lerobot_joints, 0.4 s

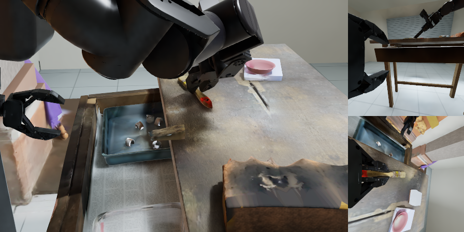R joints -55 -20 81 -90 -23 25 48, 328 169 24, -25 68 -68, 94 35 0, 18. L joints 54 16 -30 -69 -54 20 80, -38 239 -105, 96 15 -22, -22 -3 -97, 93. Camera 316 -836 425, -4 90 -43, 100 4 0
{"right_j1.pos": -55.5, "right_j2.pos": -20.2, "right_j3.pos": 80.8, "right_j4.pos": -90.3, "right_j5.pos": -22.6, "right_j6.pos": 24.9, "right_j7.pos": 47.9, "right_grip.pos": 17, "left_j1.pos": 54.1, "left_j2.pos": 15.7, "left_j3.pos": -30.0, "left_j4.pos": -69.2, "left_j5.pos": -54.4, "left_j6.pos": 20.2, "left_j7.pos": 80.1, "left_grip.pos": 90}

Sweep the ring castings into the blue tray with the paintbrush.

{"right_j1.pos": -55.4, "right_j2.pos": -20.2, "right_j3.pos": 80.9, "right_j4.pos": -90.2, "right_j5.pos": -22.4, "right_j6.pos": 24.7, "right_j7.pos": 47.8, "right_grip.pos": 38, "left_j1.pos": 54.1, "left_j2.pos": 15.7, "left_j3.pos": -30.0, "left_j4.pos": -69.2, "left_j5.pos": -54.4, "left_j6.pos": 20.2, "left_j7.pos": 80.1, "left_grip.pos": 90}
